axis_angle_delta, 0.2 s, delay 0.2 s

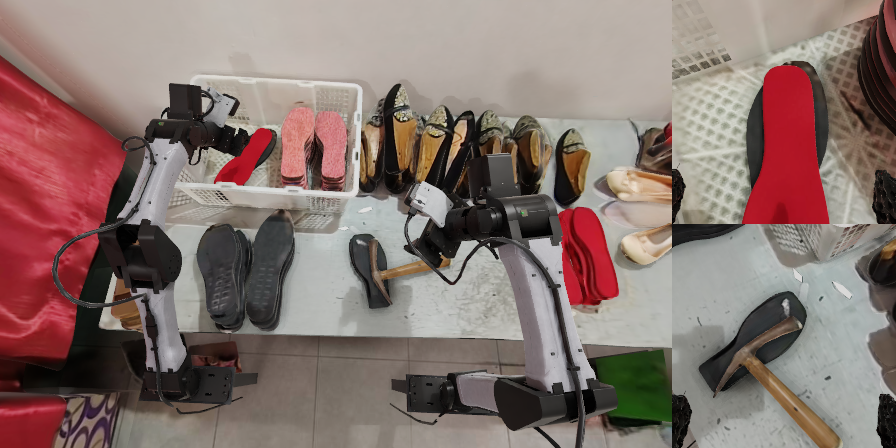R 306 -189 261, 23 46 -86, 89 -46 -1, 94. L 601 259 150, 59 -25 -77, -40 -92 -1, 92. Camera 39 -24 916, 38 0 -92, 4 -100 1

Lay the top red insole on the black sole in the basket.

right position: 0.0 0.0 0.0; gripper: 9.4
left position: -5.8 2.2 6.5; rotation: -0.10 0.91 -0.41 2.5; gripper: 9.4
